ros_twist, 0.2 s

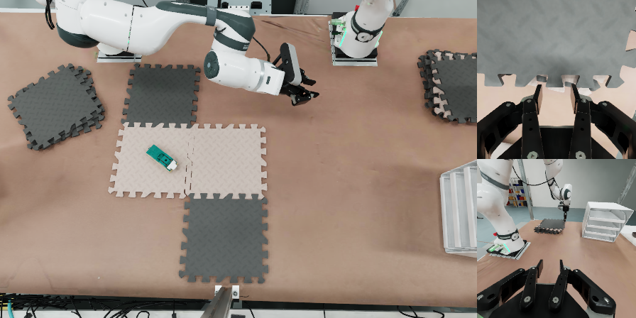R 369 262 260, -12 87 -48, 99 14 0, 42. L 368 1011 87, -2 -2 -100, -9 100 -2, 42. Camera 872 45 1041, -32 -2 -95, -2 100 -1

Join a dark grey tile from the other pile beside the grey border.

right_twist: {linear: {x: 0.000, y: 0.000, z: 0.000}, angular: {x: 0.00, y: 0.00, z: 0.00}}
right_gripper: {position: 0.042}
left_twist: {linear: {x: 0.001, y: -0.001, z: -0.023}, angular: {x: 0.00, y: 0.00, z: 0.00}}
left_gripper: {position: 0.042}
